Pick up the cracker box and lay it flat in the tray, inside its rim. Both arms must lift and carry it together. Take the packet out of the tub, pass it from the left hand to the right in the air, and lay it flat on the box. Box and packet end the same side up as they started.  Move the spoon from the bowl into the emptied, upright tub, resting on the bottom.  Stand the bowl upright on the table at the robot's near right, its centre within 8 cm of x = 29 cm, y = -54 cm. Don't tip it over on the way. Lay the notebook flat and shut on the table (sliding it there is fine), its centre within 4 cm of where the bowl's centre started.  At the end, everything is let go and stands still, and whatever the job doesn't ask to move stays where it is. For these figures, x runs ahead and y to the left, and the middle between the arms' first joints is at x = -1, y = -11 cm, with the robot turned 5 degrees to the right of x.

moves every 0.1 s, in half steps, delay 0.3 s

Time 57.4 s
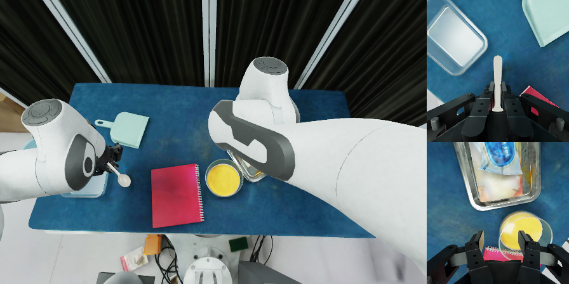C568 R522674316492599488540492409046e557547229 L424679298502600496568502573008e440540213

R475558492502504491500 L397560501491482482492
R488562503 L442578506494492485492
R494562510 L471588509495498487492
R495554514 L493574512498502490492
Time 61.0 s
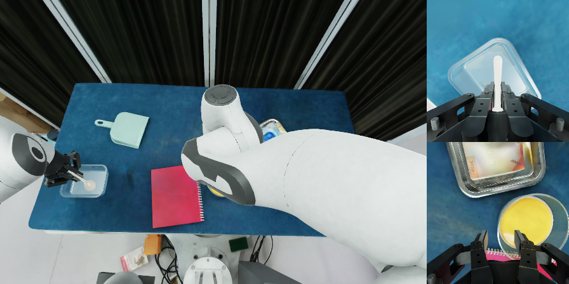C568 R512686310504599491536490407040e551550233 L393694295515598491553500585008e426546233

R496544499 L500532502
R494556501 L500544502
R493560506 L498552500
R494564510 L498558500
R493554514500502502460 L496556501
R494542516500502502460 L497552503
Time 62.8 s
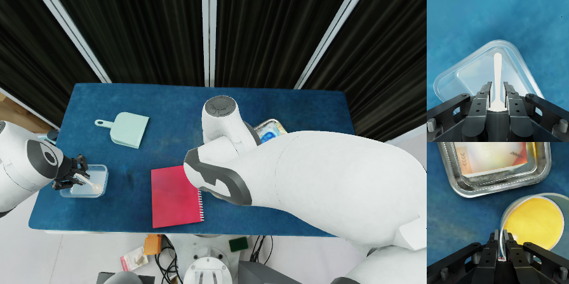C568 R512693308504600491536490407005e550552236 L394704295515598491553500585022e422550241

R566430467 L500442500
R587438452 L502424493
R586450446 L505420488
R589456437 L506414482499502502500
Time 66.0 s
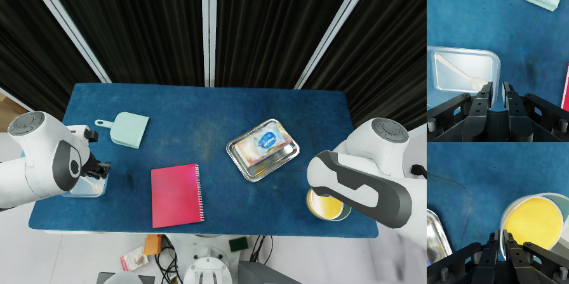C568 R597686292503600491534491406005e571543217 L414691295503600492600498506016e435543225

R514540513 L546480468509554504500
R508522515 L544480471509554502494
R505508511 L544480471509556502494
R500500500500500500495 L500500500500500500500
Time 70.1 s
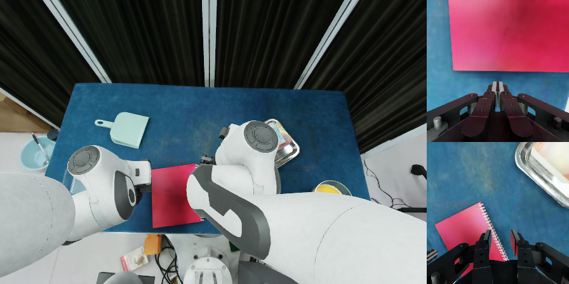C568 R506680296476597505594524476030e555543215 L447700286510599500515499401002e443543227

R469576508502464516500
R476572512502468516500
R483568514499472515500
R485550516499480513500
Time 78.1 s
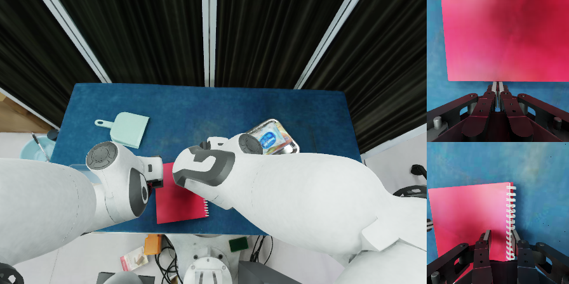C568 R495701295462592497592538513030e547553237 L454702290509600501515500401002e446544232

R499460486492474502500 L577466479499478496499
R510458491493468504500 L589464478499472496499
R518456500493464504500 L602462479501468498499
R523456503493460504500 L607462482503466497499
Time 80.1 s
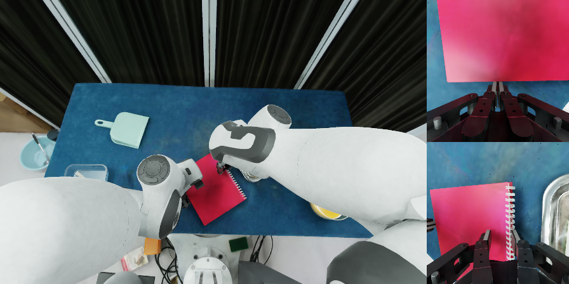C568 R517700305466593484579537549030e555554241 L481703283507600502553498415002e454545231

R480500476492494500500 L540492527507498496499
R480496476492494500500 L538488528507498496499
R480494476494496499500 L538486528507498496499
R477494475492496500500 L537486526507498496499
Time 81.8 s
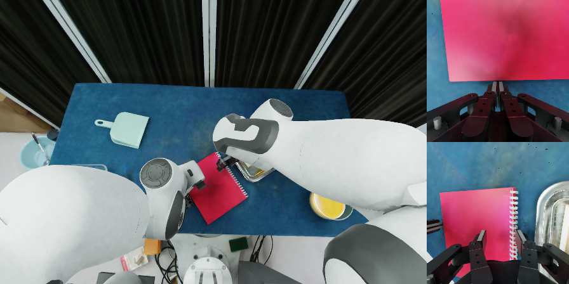C568 R517699308464591481577540550050e556555242 L483705284509600504554498416002e455547236

R524386473494502493500 L510504506
R526388473494502493500 L517504510
R526416473496502491500 L522504513
R526444473496502491500 L527504516
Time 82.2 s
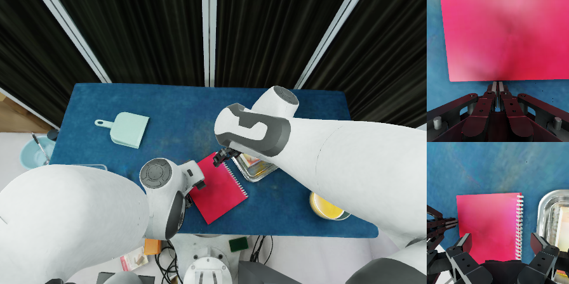C568 R517687309464591481576541550085e557550236 L483706284509600504554498416002e455547236

R526470471496502491500 L527504516
R525486469494500491500 L526504514
R525490469494500491500 L519504510
R525490469494500491500 L512504505
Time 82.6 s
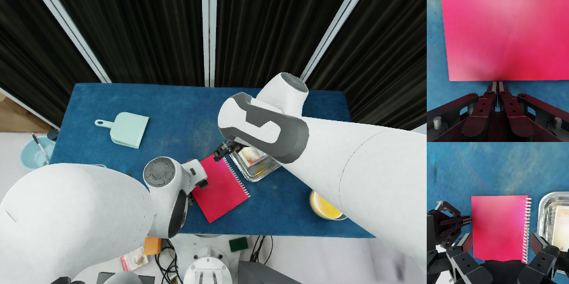C568 R517676310463591482576541551085e558547229 L485706286509599505552499415002e456548236

R522488472494502493500 L502502500
R515486478497502495500 L494498493
R507488486 L489490490
R502492493 L487482489
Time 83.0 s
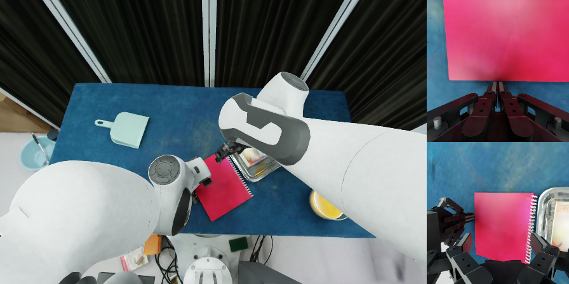C568 R518676308465591479577540550085e559547228 L488706287509599505552499415002e458548237

R498496499 L485462487
R496502501 L482444486
R497504503 L482414484500496502540
R497506503 L483392480500496502540
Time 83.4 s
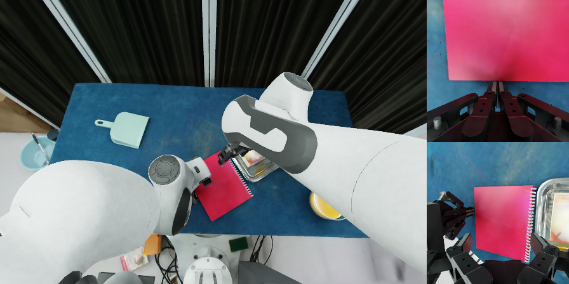C568 R520674306467592479578539549085e559545225 L487706287509599505552499415002e457548237

R497506503 L486402475502496501540
R497506505 L485404471502496500540
R499506504 L482416469502496501540
R499506504 L482426469500496502540
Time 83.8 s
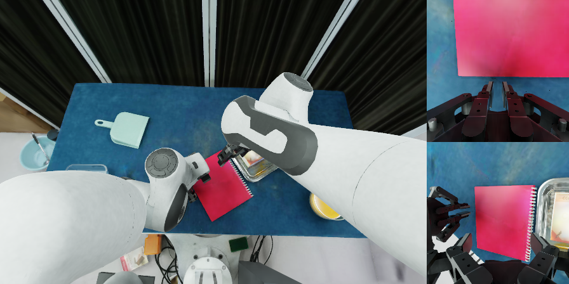C568 R520674305467592479578539549085e559545225 L486699288509600504552499415020e454545230

R499506504 L481434474500494502537
R499506504 L482450476500494502526
R499506504 L480458478500494502515
R499504504 L480464478
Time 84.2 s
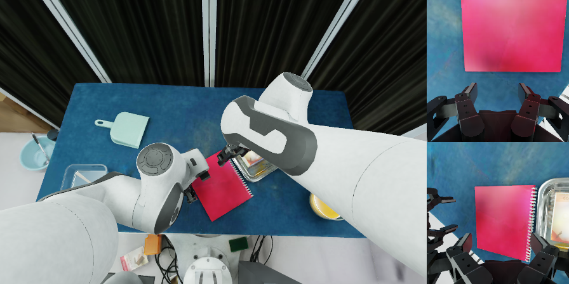C568 R520674305467592479578539549085e559545225 L486688287510599505552499415065e448541218

R499504504 L478466479
R499502504 L478466479
R498500507 L479464481499496504500
R498500507 L479464481501496504500
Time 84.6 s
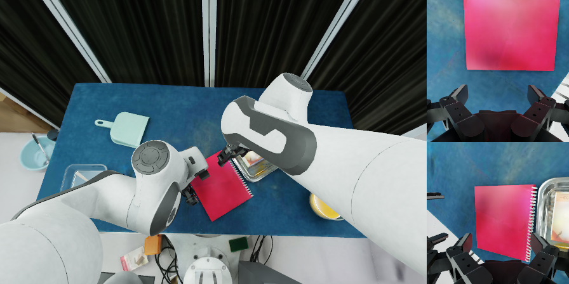C568 R520675305467592478578539549085e559545225 L486684287510599505552499415085e445540211

R498500507 L479464481501496504500
R498500507 L479470482501494504500e463500451
R499500506 L479478481501494504500e467500459
R499500504 L481484480501494504500
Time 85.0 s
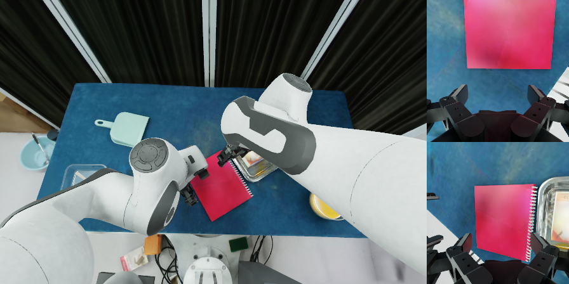C568 R520675305467592478578540549085e559545225 L486681286510599504552498415085e444540208

L486486477
L490488476
L490486478
L493486481
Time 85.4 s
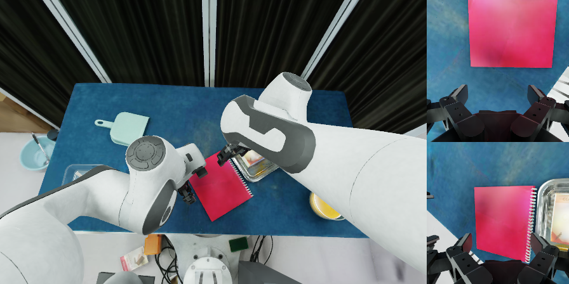C568 R520675306467592479578539549085e559545225 L484680287510599505552499415085e442540206

L495484489
L497488495
L498492500
hold
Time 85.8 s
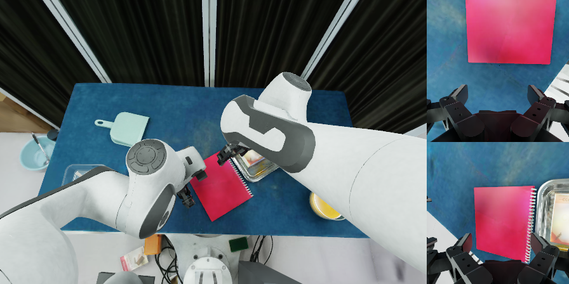C568 R520675306467592479578539549085e559546226 L483679285508600504553499415085e441540205

L501502504
L503506503
L503506503
L503506503
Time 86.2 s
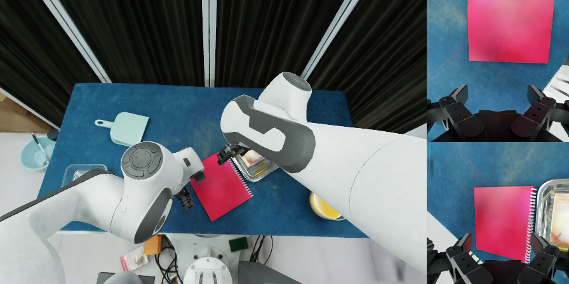C568 R520675306467592479578539549085e559546226 L483677284509599506554500416085e439540201

L503506503
L503506503
L503506503
L503506503
L503506503
L503504503
L503504503
L503502505
L503500505
L501500504
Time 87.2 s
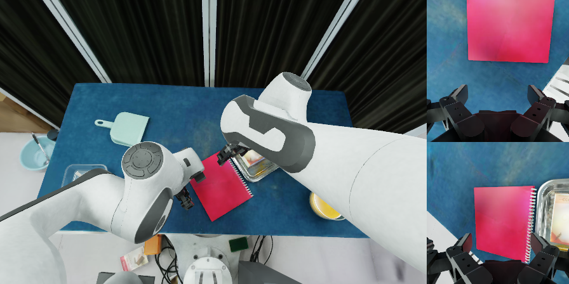C568 R520675306467592479578539549085e559546226 L483678284508600505554500416085e439540202

L500498502
hold
hold
hold
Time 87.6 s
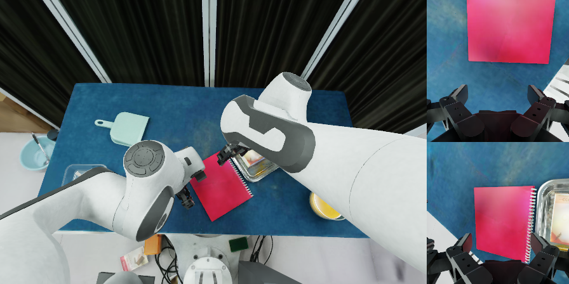C568 R520675306467592479578539549085e559546226 L483678284508600505554499416085e440540203

hold
hold
hold
hold
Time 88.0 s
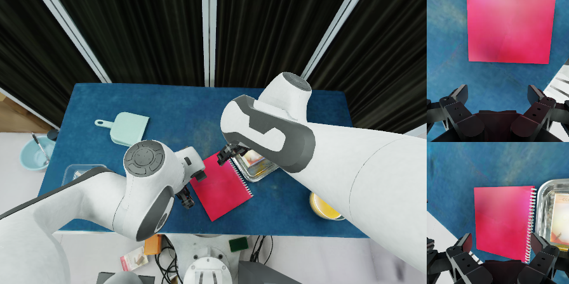C568 R520675306467592479578539549085e559546226 L483678284508600505554499416085e440540203

hold
hold
hold
hold
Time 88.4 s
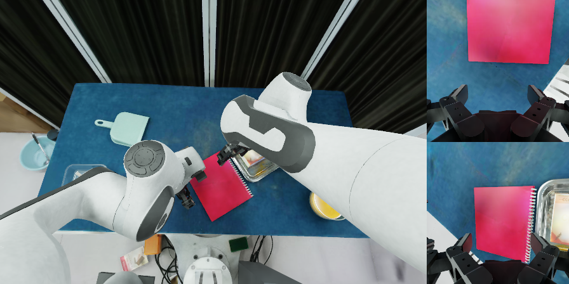C568 R520675306467592479578539549085e559546226 L483678284508600505554500416085e440540203

hold
hold
hold
hold
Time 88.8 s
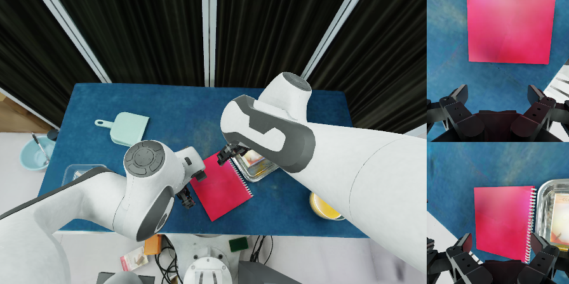C568 R520675306467592479578539549085e559546226 L483678284508600505554500416085e440540203

done
